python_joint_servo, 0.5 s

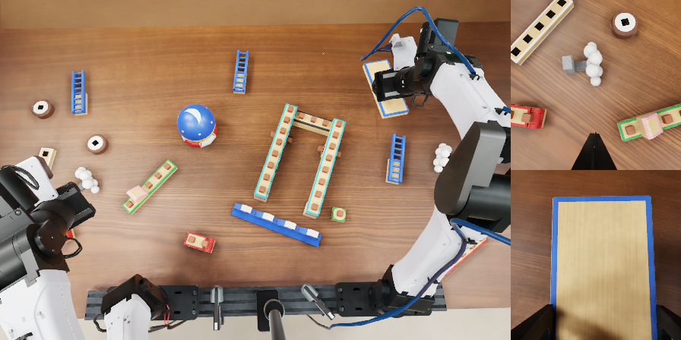R joints -9 120 92 -36 -8 -18, 498 -310 86, 44 6 -89, 18 -98 2, 63. L joints 32 49 46 -53 0 1, 195 377 189, 48 30 -82, 53 -85 0, 0. Camera 61 29 780, 30 -1 -95, -2 -100 0
right.servo_j([-0.162, 2.100, 1.598, -0.621, -0.144, -0.312])
right.gripper.move(0.063)
left.servo_j([0.567, 0.854, 0.811, -0.921, -0.006, 0.016])
left.gripper.move(0.000)

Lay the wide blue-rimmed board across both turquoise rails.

right.servo_j([-0.038, 1.953, 1.451, -0.649, -0.223, -0.464])
right.gripper.move(0.022)
